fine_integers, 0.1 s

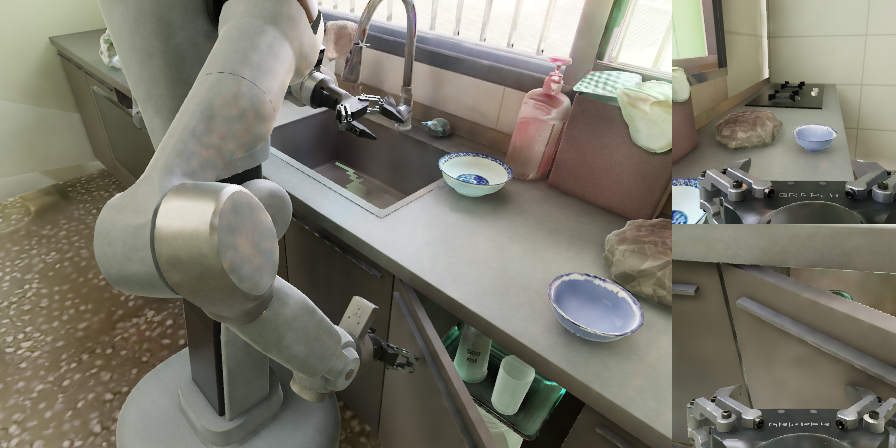R 131 -369 -132, 76 11 -64, 14 -99 0, 101. L 298 -167 211, 17 -96 -21, -99 -17 0, 101. Camera -354 -729 596, 54 60 -59, 75 -67 0
13075,-36896,-13179,-27806,-1990,-13031,10120,29834,-16658,21144,14989,-12613,12172,10144

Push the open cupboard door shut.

14244,-37888,-12989,-27611,-2399,-13126,10180,29856,-16653,21133,15004,-12594,12174,10176
